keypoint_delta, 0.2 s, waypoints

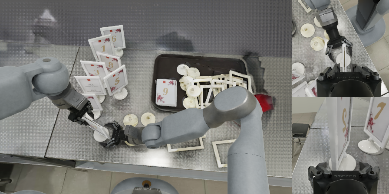R -218 915 246, -85 50 18, 21 0 98, 90. L -222 721 245, 15 99 -8, -52 0 -86, 28. Camera 920, 0 90 44, 100 0 0

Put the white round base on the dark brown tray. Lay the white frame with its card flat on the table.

R501503500507500540490500460 L500500500515500524486500475
